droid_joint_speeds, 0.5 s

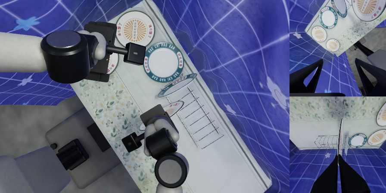R joints -78 45 -64 -102 -22 -38 -79, 437 -71 313, 17 -4 -98, 5 100 -4, 3. L joints -113 39 -85 -87 66 82 -47, 401 164 421, 1 1 -100, -67 -74 -1, 89. Camera 418 -5 996, 3 4 -100, 83 -56 0

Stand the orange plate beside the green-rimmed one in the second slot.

[-0.04, -0.04, -0.05, 0.07, -0.01, -0.03, 0.03, 1.00, 0.00, 0.00, 0.00, 0.00, 0.00, 0.00, 0.00, 0.01]
